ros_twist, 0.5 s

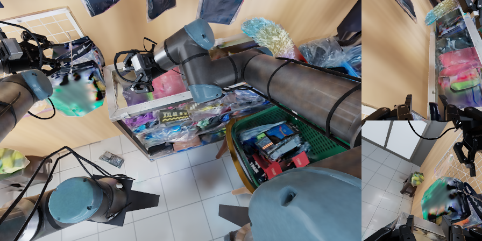R 375 255 236, -10 79 -60, 77 45 45, 47. L 431 473 283, 70 -42 -58, -71 -40 -57, 43. Camera 37 1 757, 38 9 -92, 14 -99 -4

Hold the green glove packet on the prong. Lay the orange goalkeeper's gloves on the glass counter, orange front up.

right_twist: {linear: {x: -0.003, y: 0.054, z: -0.011}, angular: {x: 0.07, y: 0.08, z: -0.05}}
right_gripper: {position: 0.047}
left_twist: {linear: {x: -0.002, y: 0.015, z: -0.013}, angular: {x: -0.17, y: -0.01, z: 0.05}}
left_gripper: {position: 0.043}
